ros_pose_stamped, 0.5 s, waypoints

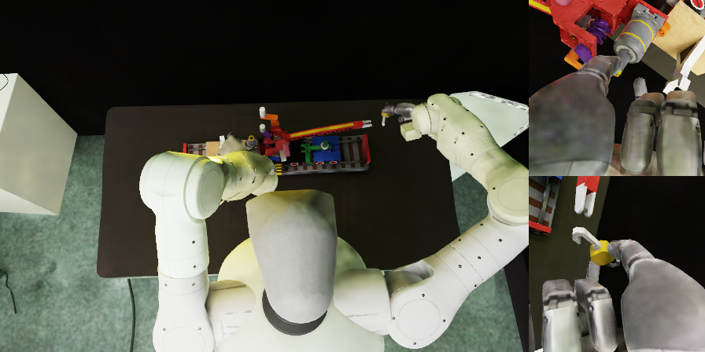R 547 -338 212, 40 69 -60, -1 66 75, 21, tips -30 -82 197, -27 -109 198, -15 -76 99, 4 -80 92, 22 -87 79. L 474 89 204, 40 -32 -86, 45 88 -12, 28, tips -34 86 194, -32 121 194, -12 79 97, 5 80 91, 24 86 80. Camera 3 52 1301, 32 -1 -95, -7 -100 -1
right_pose: {position: {x: 0.5468, y: -0.3380, z: 0.2117}, orientation: {x: 0.080, y: 0.890, z: 0.407, w: 0.191}}
right_gripper: {position: 0.0211}
right_thumb: {thumb_x: -0.0303, thumb_y: -0.0820, thumb_z: 0.1973}
right_index: {index_x: -0.0274, index_y: -0.1092, index_z: 0.1979}
right_middle: {middle_x: -0.0155, middle_y: -0.0757, middle_z: 0.0994}
right_ring: {ring_x: 0.0037, ring_y: -0.0802, ring_z: 0.0921}
right_little: {little_x: 0.0221, little_y: -0.0871, little_z: 0.0790}
left_pose: {position: {x: 0.4744, y: 0.0889, z: 0.2040}, orientation: {x: 0.211, y: 0.941, z: -0.115, w: 0.240}}
left_gripper: {position: 0.0282}
left_thumb: {thumb_x: -0.0344, thumb_y: 0.0856, thumb_z: 0.1945}
left_index: {index_x: -0.0323, index_y: 0.1211, index_z: 0.1937}
left_middle: {middle_x: -0.0123, middle_y: 0.0792, middle_z: 0.0973}
left_ring: {ring_x: 0.0053, ring_y: 0.0803, ring_z: 0.0912}
left_little: {little_x: 0.0245, little_y: 0.0856, little_z: 0.0804}

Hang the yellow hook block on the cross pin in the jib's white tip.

right_pose: {position: {x: 0.5350, y: -0.3429, z: 0.2093}, orientation: {x: 0.249, y: 0.823, z: 0.472, w: 0.196}}
right_gripper: {position: 0.0063}
right_index: {index_x: -0.0272, index_y: -0.1086, index_z: 0.1977}
right_middle: {middle_x: -0.0154, middle_y: -0.0756, middle_z: 0.0995}
right_ring: {ring_x: 0.0038, ring_y: -0.0802, ring_z: 0.0922}
left_pose: {position: {x: 0.4745, y: 0.0889, z: 0.2041}, orientation: {x: 0.211, y: 0.941, z: -0.115, w: 0.240}}
left_gripper: {position: 0.0302}
left_thumb: {thumb_x: -0.0343, thumb_y: 0.0859, thumb_z: 0.1944}
left_index: {index_x: -0.0321, index_y: 0.1204, index_z: 0.1934}
left_middle: {middle_x: -0.0122, middle_y: 0.0791, middle_z: 0.0974}
